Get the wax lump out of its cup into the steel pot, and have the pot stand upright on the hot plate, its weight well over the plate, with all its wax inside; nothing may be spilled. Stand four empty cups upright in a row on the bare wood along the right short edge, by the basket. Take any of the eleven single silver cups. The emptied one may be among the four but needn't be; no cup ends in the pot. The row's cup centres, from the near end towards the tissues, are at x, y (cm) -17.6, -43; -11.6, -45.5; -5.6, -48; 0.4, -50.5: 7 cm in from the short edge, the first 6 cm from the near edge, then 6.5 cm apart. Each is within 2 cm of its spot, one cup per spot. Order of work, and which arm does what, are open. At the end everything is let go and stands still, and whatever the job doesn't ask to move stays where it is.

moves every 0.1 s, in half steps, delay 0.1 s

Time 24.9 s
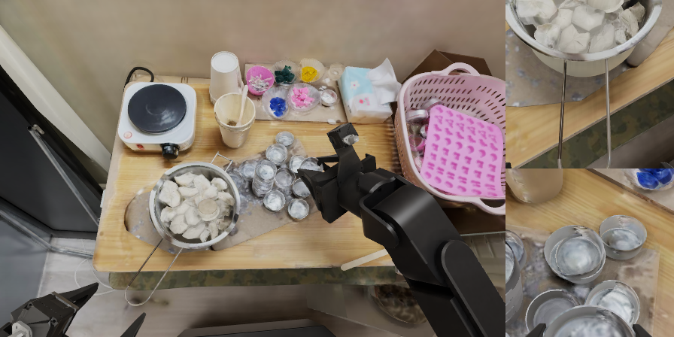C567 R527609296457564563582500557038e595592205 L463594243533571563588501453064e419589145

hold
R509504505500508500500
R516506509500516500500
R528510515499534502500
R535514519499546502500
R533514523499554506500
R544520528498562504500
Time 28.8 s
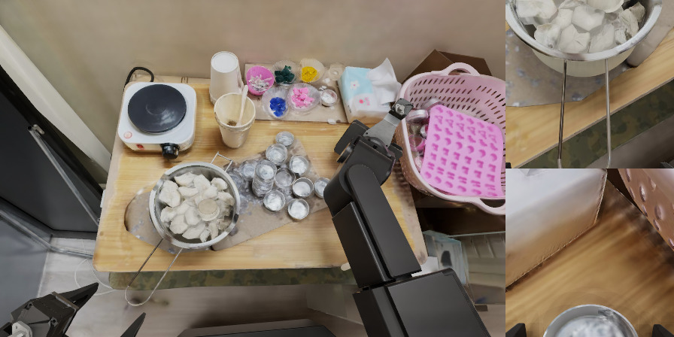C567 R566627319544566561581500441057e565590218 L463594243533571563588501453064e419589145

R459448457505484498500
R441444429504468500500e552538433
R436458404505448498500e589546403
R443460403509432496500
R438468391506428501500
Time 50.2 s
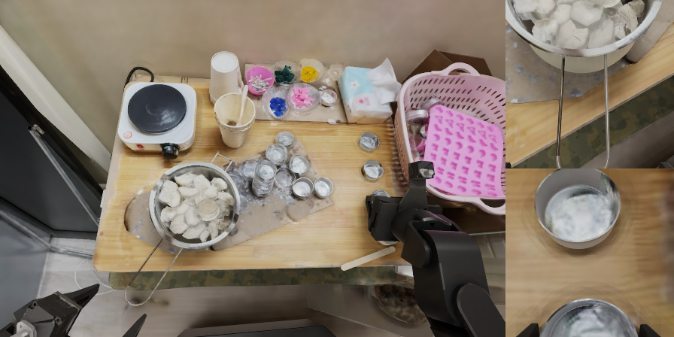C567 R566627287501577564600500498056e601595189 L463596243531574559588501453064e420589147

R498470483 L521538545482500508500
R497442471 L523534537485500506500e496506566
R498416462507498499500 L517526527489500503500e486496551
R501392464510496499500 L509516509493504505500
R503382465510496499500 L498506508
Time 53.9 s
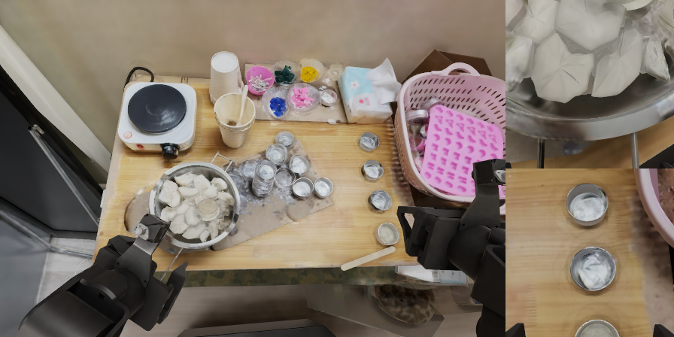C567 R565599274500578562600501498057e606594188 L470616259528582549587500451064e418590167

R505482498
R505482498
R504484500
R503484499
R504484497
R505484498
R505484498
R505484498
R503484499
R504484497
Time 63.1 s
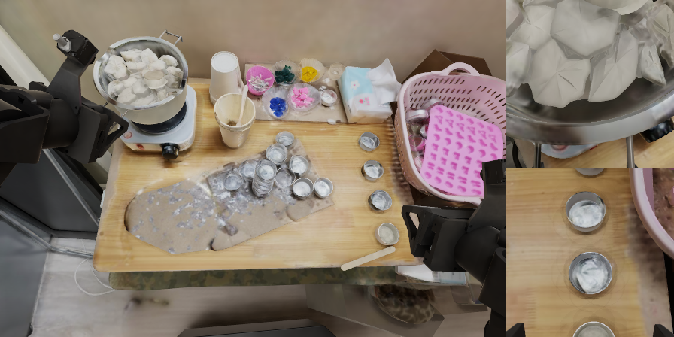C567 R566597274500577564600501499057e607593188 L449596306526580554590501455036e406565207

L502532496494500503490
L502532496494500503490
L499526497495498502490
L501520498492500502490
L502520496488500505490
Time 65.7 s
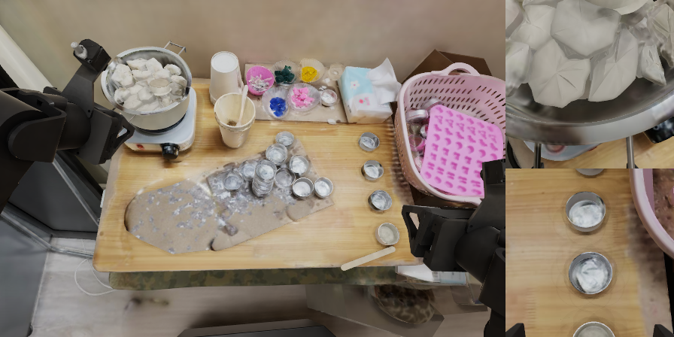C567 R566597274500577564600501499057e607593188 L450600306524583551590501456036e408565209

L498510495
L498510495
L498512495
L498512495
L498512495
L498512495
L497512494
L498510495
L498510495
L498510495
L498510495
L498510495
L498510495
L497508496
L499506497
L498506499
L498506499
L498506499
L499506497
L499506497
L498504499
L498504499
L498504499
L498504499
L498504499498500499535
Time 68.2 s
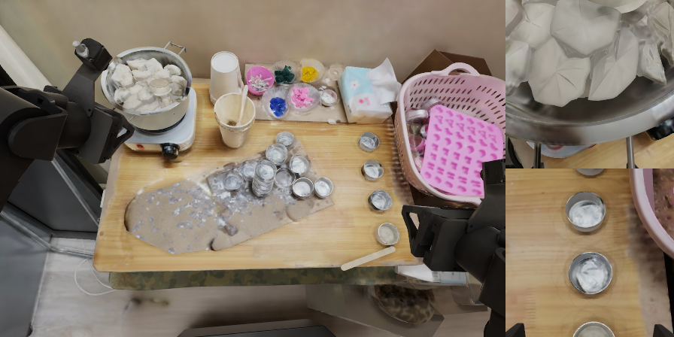C567 R566597274500577564600501499057e607593188 L450600306523583550590501456036e408565210

L498504499498500499535
L500500500501500498531
L501492503504500497511
L503490504
L501492503
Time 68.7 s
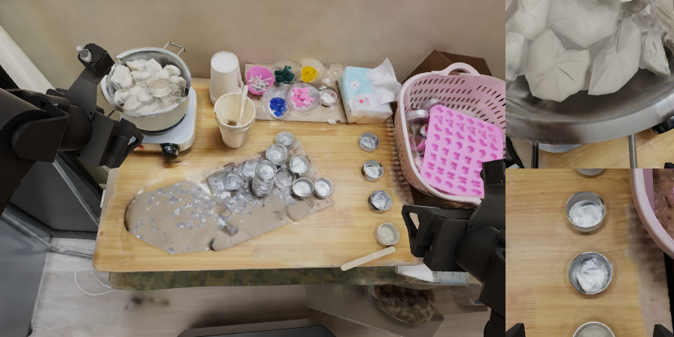C567 R566597274500577564600501499057e607593188 L449602306523585548589501455069e408565209

L501492503
L497476494
L492460485
L488434471505500496500
L474418461506498497500
L463414443519498494500
L463420430527500487500
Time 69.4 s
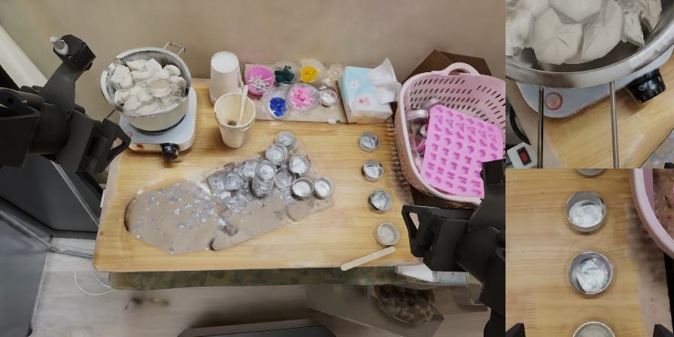C567 R566597274500577564600501499057e607593188 L446590298524584549590501456069e402563201

L463442414528502486500
L458450418532500488500
L472458439525500491500
L481468456516500495500
L496470482512502495500
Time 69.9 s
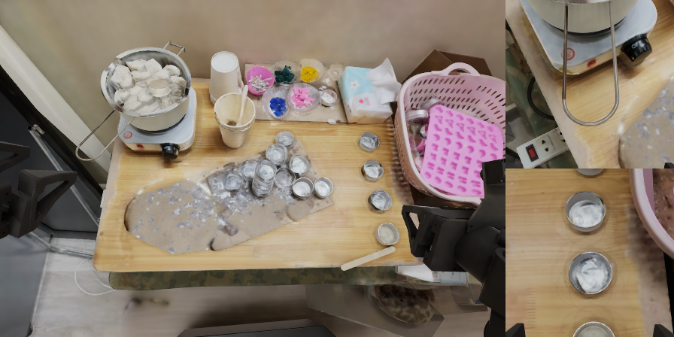C567 R566597274500577564600501499057e607593188 L437584281530571563590501456069e391561181

L501476494506502497500
L498484499
L497484501
L497482501
L497482501
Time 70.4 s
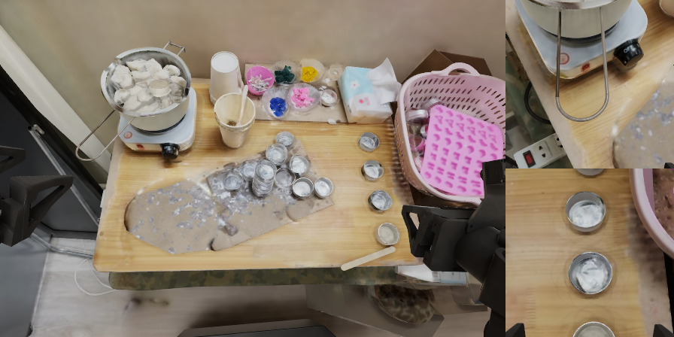C567 R566597274500577564600501499057e607593188 L438582281532570564589500455069e391561179

L496484500
L497486501
L497486501
L498486499
L498486499
L498486499
L497488501
L497488501
L498492499
L500492500
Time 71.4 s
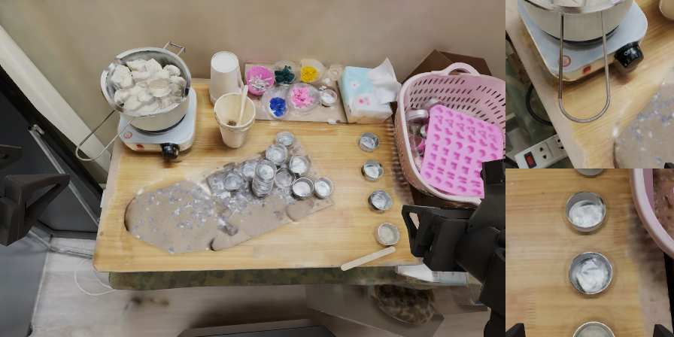C567 R566597274500577564600501499057e607593188 L438581281532570564589500455069e391560179

L500492500
L498494499
L498494499
L498494499
L498494499
L498494499
L500496500
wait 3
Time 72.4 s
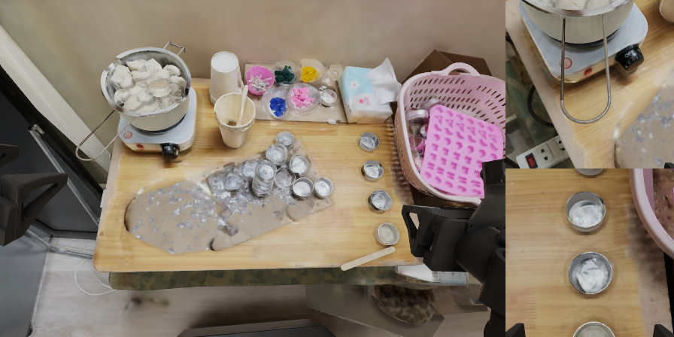C567 R566597274500577564600501499057e607593188 L438581281532569565589501455069e390560179

hold
hold
hold
hold
hold
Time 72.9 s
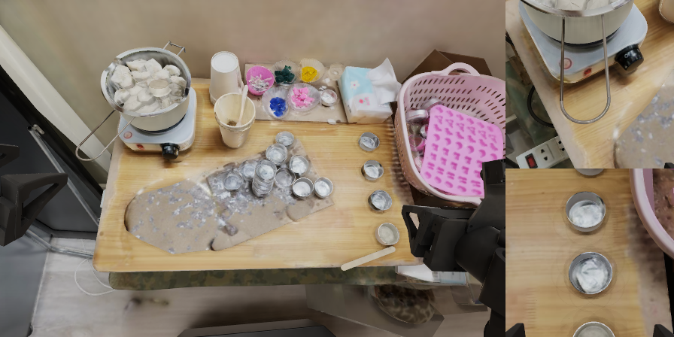C567 R566597274500577564600501499057e607593188 L438581281532569565589501455069e390560179

hold
hold
hold
hold
hold
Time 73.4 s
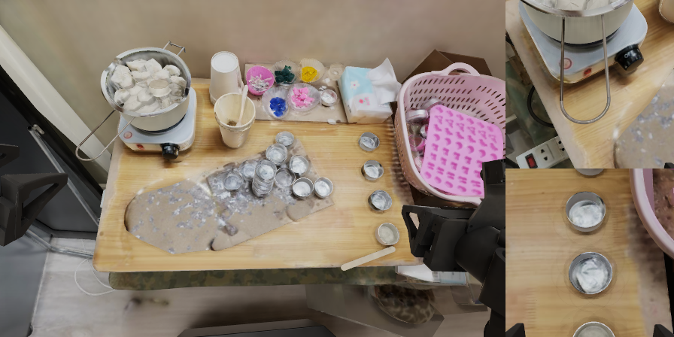C567 R566597274500577564600501499057e607593188 L438581281532569565589501455069e390560179

done
